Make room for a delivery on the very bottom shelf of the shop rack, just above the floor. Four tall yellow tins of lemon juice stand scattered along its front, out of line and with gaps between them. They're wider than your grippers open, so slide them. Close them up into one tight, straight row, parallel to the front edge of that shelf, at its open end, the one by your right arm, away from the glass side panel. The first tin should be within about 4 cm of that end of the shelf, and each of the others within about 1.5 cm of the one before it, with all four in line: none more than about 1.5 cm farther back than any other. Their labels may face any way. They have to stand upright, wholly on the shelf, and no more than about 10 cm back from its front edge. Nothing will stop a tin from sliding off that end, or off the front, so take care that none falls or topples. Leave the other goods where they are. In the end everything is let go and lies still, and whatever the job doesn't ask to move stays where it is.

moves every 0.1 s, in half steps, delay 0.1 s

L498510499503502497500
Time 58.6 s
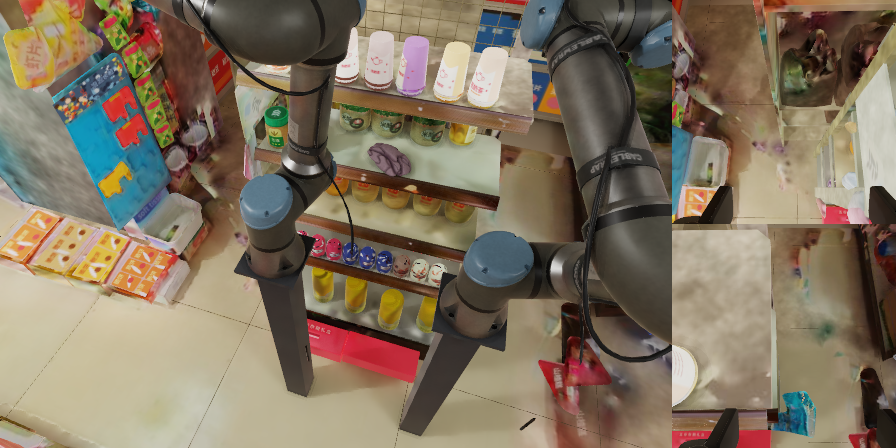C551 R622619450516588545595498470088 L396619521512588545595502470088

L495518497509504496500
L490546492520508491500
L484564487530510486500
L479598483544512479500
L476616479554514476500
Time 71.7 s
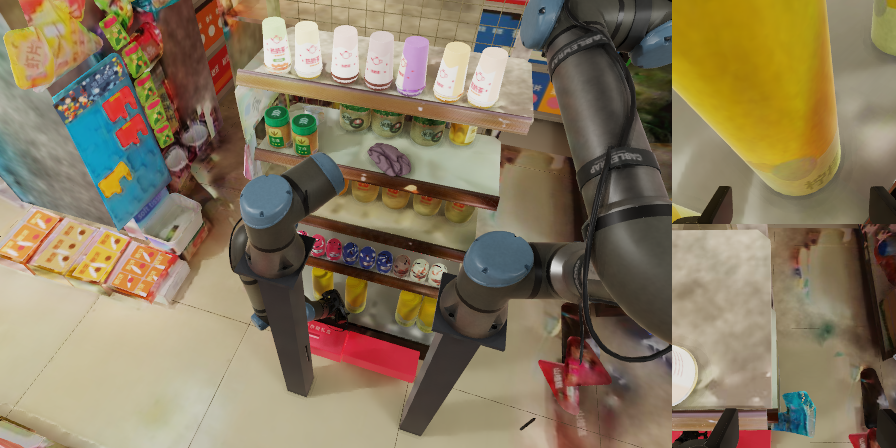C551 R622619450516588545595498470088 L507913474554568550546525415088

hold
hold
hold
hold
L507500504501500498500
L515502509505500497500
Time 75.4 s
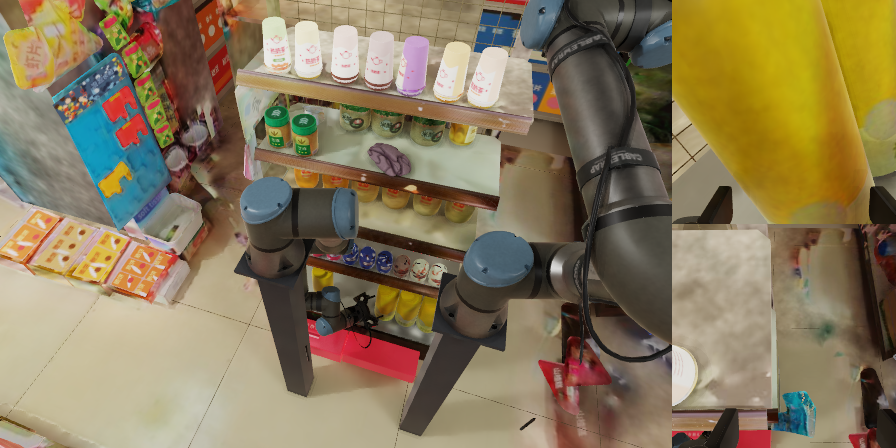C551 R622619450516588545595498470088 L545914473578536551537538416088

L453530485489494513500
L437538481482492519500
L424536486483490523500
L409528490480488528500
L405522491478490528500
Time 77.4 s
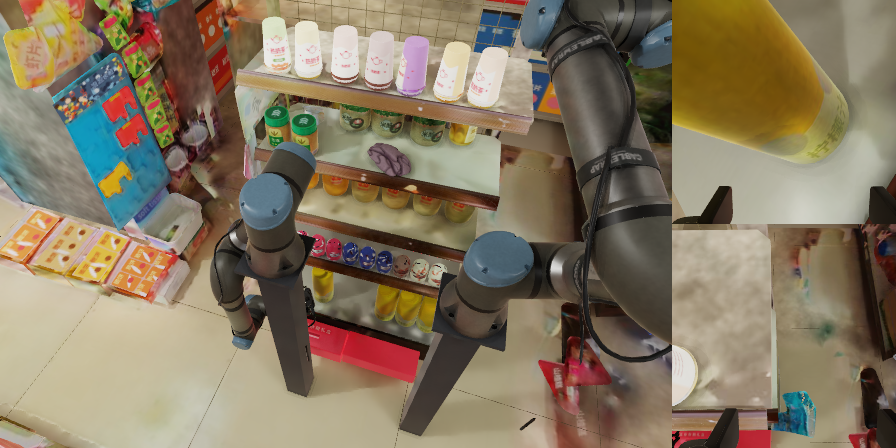C551 R622619450516588545595498470088 L466916485533571562530554422088

L498498507
hold
hold
hold
hold
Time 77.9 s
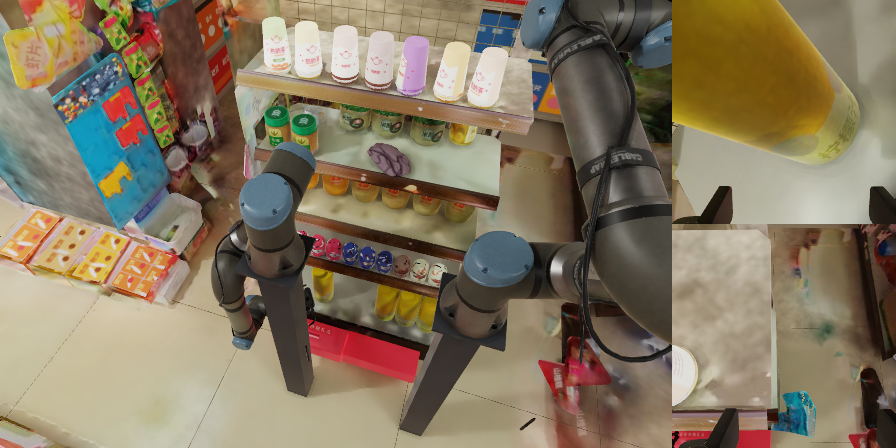C551 R622619450516588545595498470088 L466916486533571563530555422088

L504500507502500500500
L508498515504500499500
L518498532510502498500
L526498545516502496500
L534498545516504496500
L538496536514506497500
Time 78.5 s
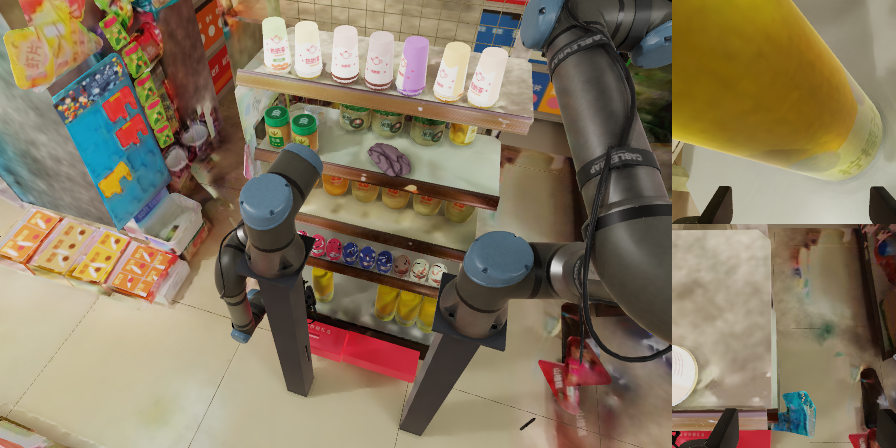C551 R622619450516588545595498470088 L469915493535565568530561426088

L536496522510506498500
L531498515508506500500
L533500502504506499500
L539500492502506500500
L544502487501506498500
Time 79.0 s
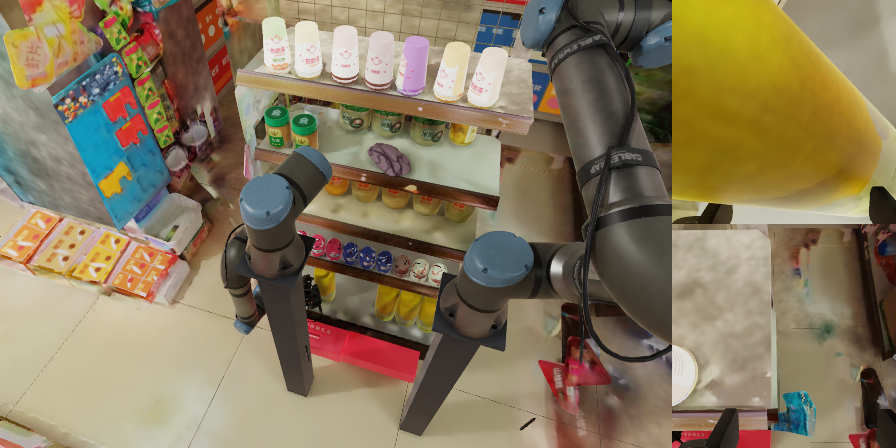C551 R622619450516588545595498470088 L476915496539561569527564428088

L553504480501506498500
L557504481499510496500
L565504480499510496500
L571504478497514495500
L569504480499514494500
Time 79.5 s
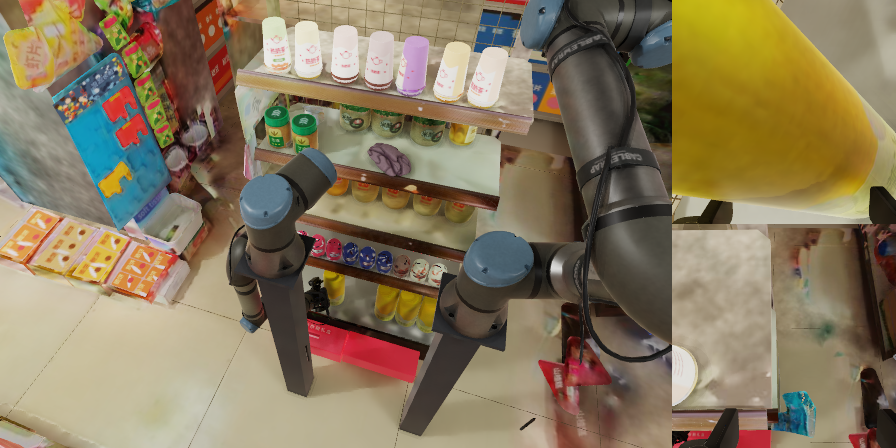C551 R622619450516588545595498470088 L489916492545560566524563426088

L573500479498516492500
L573498479498514490500
L575498477498514490500
L571500478498514490500
L567502479499514490500
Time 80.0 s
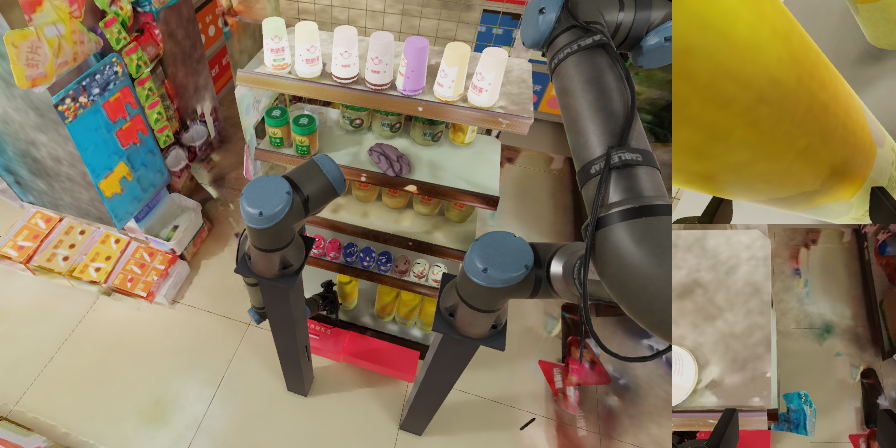C551 R622619450516588545595498470088 L505916488556558559519561423088

L563502480499512490500
L559504481499510490500
L558504477500510492500
L548504484500510494500
L547504482500508494500
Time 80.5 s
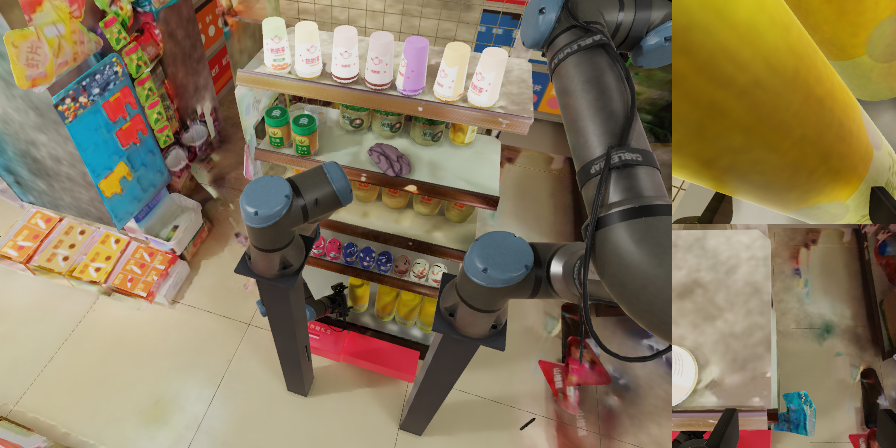C551 R622619450516588545595498470088 L517917484564554554516560421088

L537504484499506494500
L529504491499504496500
L513502495
L509502494
hold
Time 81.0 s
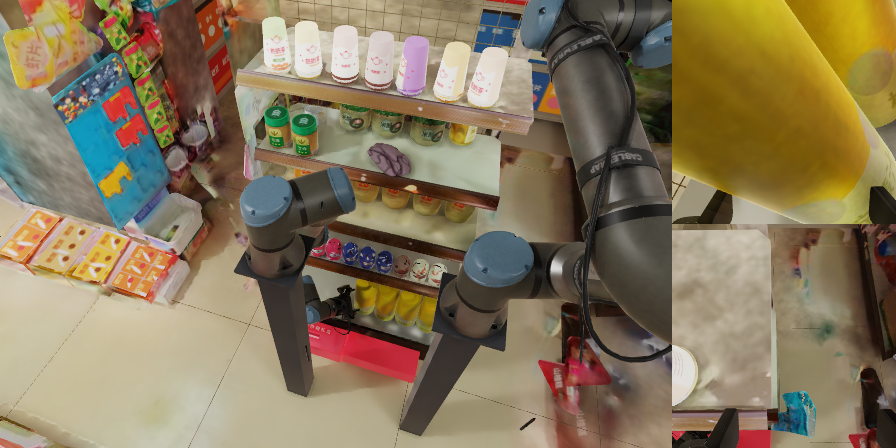C551 R622619450516588545595498470088 L522918483567553552515559421088

hold
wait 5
L493496498
L487492497
L472488488492496502500
L464486480486492503500
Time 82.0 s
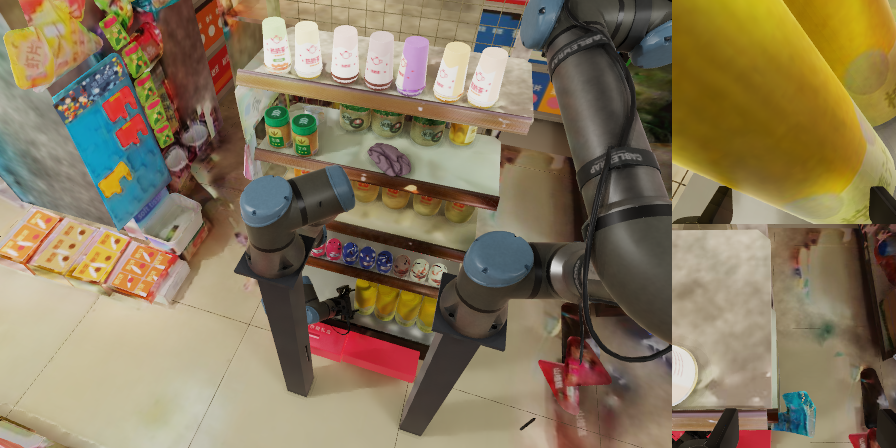C551 R622619450516588545595498470088 L521917481567553552516558420088

L447484460470486505500
L434482453461484508500
L430480443455482509500
L432480445459484508500
L450484457471486507500
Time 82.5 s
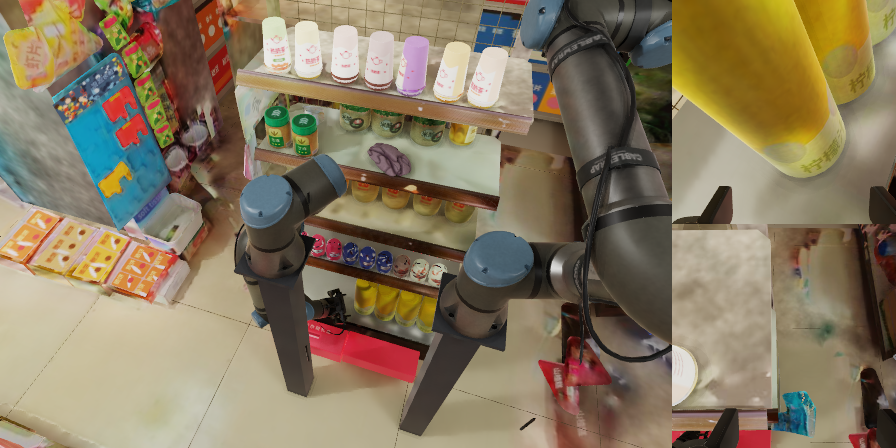C551 R622619450516588545595498470088 L509913469558570541523534409088

L466488471481490505500
L485494489493496504500
L489498499
L495500503
L495500503
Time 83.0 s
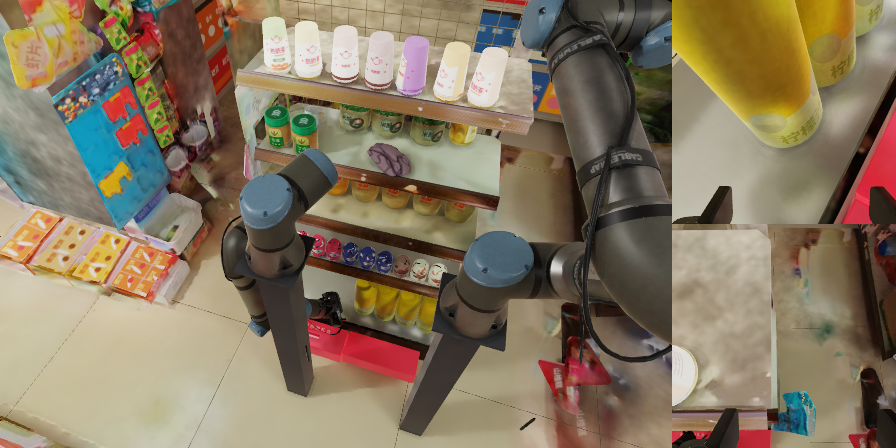C551 R622619450516588545595498470088 L505911466555574538526527408088

L497502503
L497502503
L497500503
hold
hold
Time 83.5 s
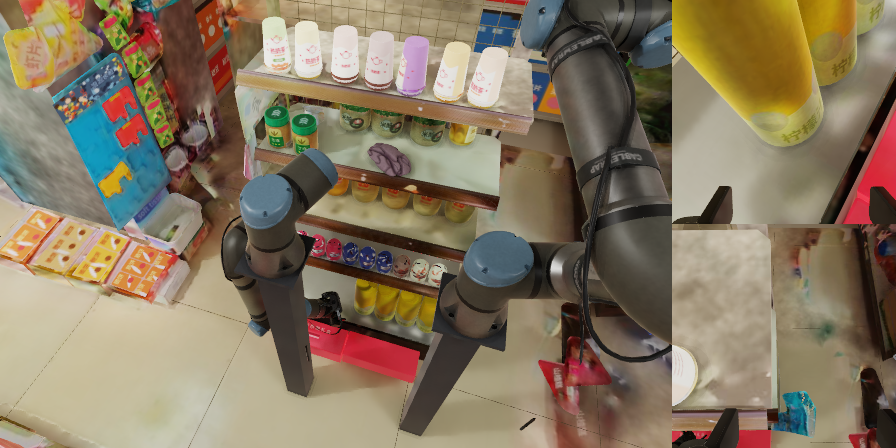C551 R622619450516588545595498470088 L504911466555575538526527407088

hold
hold
hold
hold
hold
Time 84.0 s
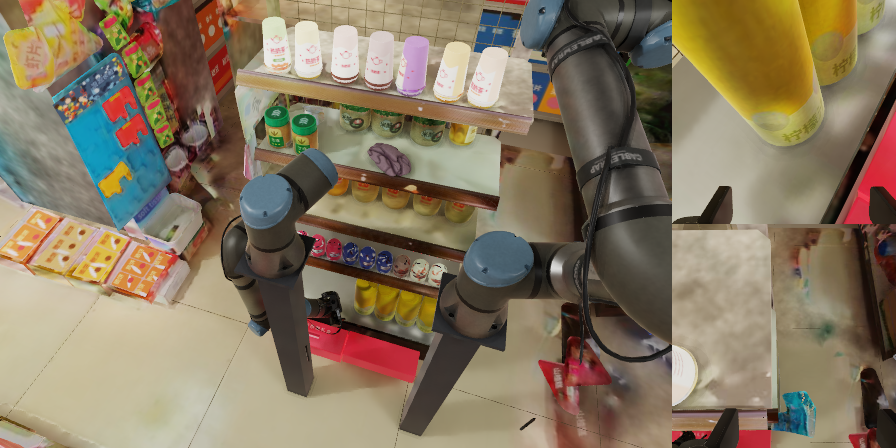C551 R622619450516588545595498470088 L504911466555575538526527407088

hold
hold
hold
hold
hold
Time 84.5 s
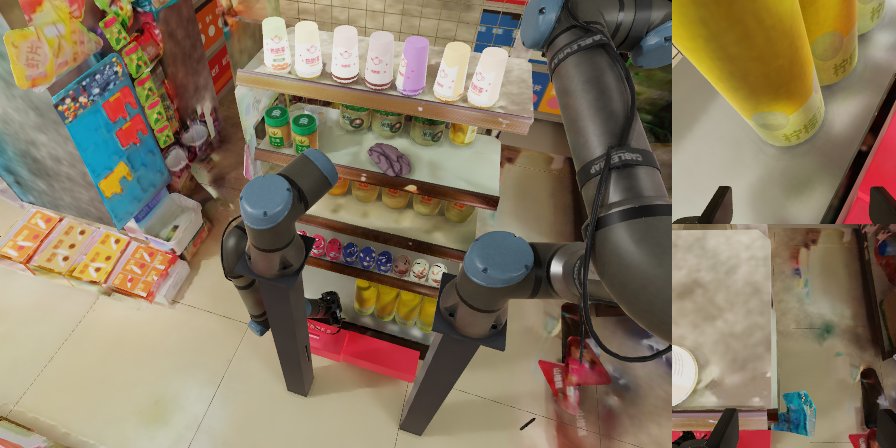C551 R622619450516588545595498470088 L504911466555575538526527408088

hold
hold
hold
hold
hold
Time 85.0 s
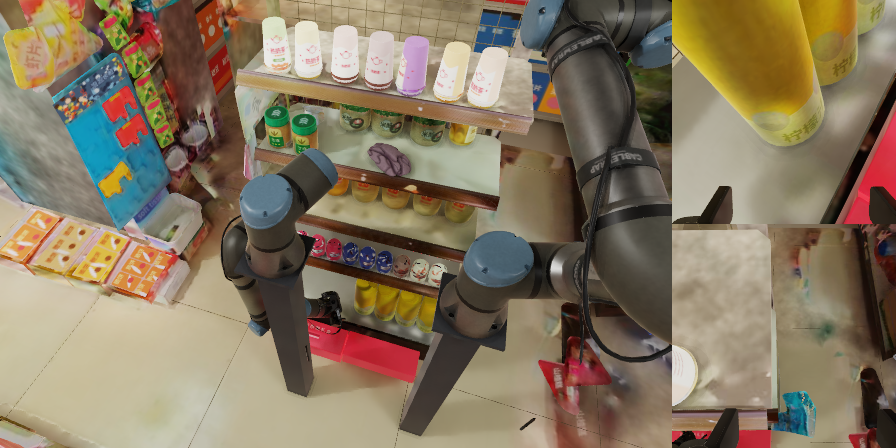C551 R622619450516588545595498470088 L504911466555575538526527408088

done
